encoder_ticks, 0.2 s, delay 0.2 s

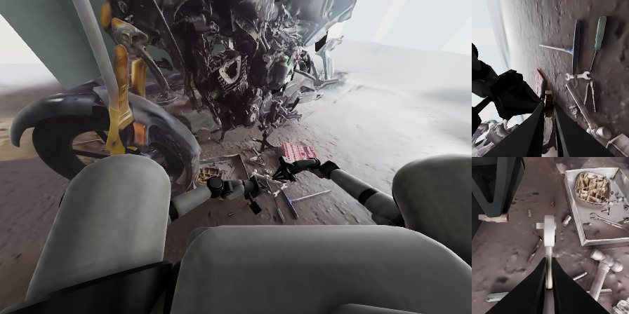R joints -10 46 -21 -89 8 -13 -77, 462 -139 193, -11 81 -58, 99 14 0, 7. L joints -9 41 -49 -111 -73 -27 -13, 388 -79 209, 21 -85 -48, -9 47 -88, 11. Torso joints 16. Base. Camera 67 59 750, 70 0 -71, 0 -100 0
1934,2568,1806,1031,2137,1898,1171,7,1942,2512,1491,789,1214,1740,1895,11,16,0,0,2048

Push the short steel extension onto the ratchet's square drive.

1934,2568,1806,1031,2137,1898,1171,0,1927,2474,1497,822,1214,1724,1890,0,16,0,0,2048
